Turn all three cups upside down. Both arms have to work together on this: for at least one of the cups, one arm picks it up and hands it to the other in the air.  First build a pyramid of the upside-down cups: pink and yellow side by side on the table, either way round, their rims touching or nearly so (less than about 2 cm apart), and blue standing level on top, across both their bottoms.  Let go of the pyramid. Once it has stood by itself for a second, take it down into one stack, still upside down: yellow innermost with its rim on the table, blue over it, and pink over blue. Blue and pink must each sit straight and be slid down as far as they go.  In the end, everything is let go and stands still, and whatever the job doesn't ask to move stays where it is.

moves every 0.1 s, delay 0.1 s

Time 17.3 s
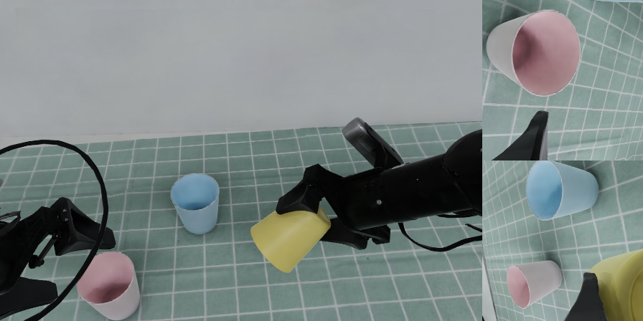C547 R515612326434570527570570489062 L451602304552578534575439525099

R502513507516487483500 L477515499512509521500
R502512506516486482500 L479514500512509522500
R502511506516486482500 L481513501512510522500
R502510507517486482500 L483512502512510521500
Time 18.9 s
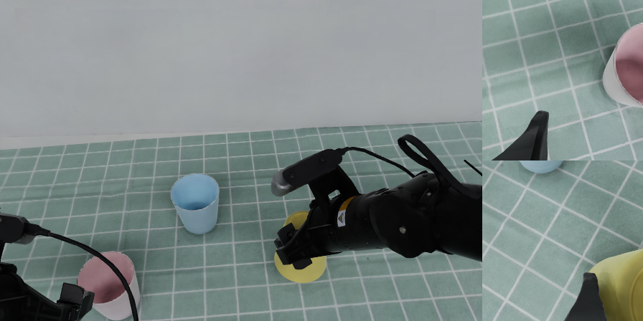C547 R517623327466584543582504557062 L439614303511585552598499480099

R500501503 L500498506503500501500
R499501502 L500497506503500500500
R499500502 L499498505
R499500502 L499499503
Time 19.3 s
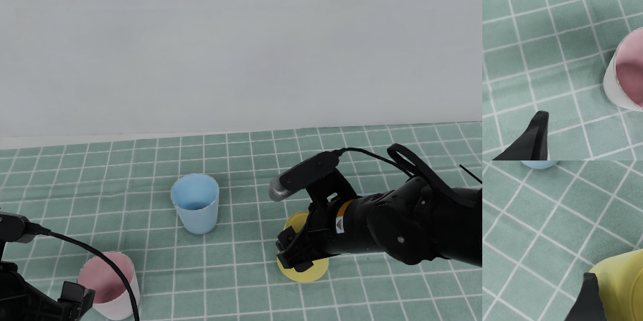C547 R517623327468584544581501558062 L439614304511584554598500480099

R499500502
hold
hold
hold
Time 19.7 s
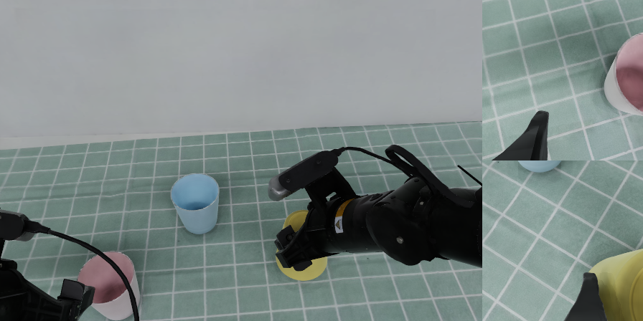C547 R516623328467583545581500558062 L439613304511583554598500480099

hold
L511504503500503500500
L522507506500506500500
L527509507500508500500
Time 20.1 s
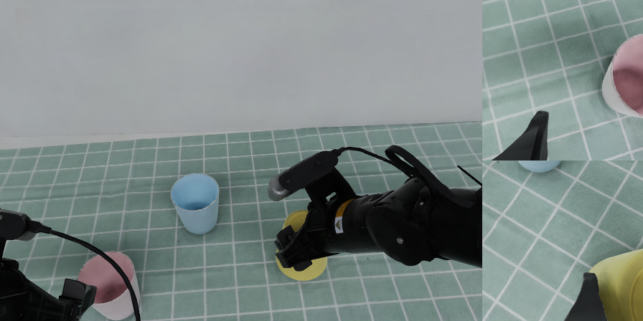C547 R516623328467583545581500558062 L441613305513583555598500478099

L526509507499509501500
L519514510499506501500
L512517514500503501500
R500508500 L508521519
